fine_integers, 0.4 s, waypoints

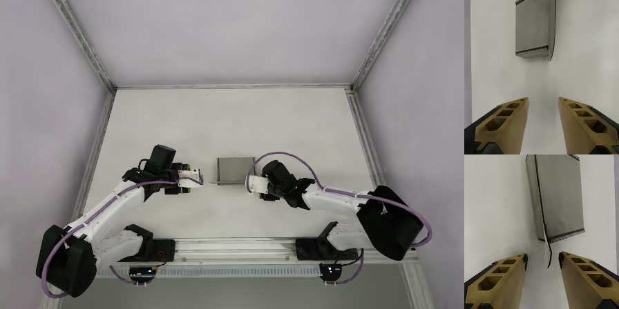R 230 -103 52, 49 35 -80, 87 -12 48, 44. L 226 165 109, 38 -40 -83, -91 -2 -41, 43. Camera -157 11 955, 49 0 -87, -1 -100 0
23018,-10283,5232,20660,20176,9522,4438,22613,16512,10913,-20484,21947,-9096,4262

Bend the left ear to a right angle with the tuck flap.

23116,-10084,5378,22843,17265,10839,3592,22607,16516,10918,-20479,21947,-9098,4372
